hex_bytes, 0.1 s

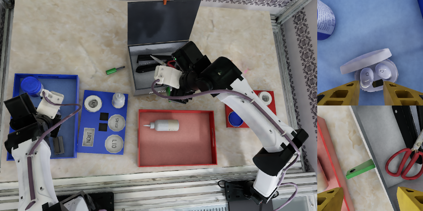R 190 711 228, -17 97 17, 19 -13 97, 56. L -217 805 127, -6 92 38, 95 17 -26, 23. Camera 860, 18 96 22, 98 -19 0

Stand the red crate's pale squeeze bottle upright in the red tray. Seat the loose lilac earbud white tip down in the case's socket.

7F67438167FC7B07C662E80580B80480E802807C43
